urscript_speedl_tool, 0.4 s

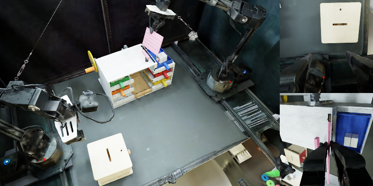R 57 573 785, -39 91 -15, 80 42 43, 3. L -204 612 296, 24 97 11, 38 1 -92, 68. Camera 889, 0 80 59, 100 0 0

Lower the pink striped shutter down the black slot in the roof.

speedl(in_tool([-0.011, 0.004, 0.019, 0.01, 0.00, -0.03]), a=5) # right
rq_move(255) # right
speedl(in_tool([0.000, 0.000, 0.000, 0.00, 0.00, 0.00]), a=5) # left
rq_move(0) # left
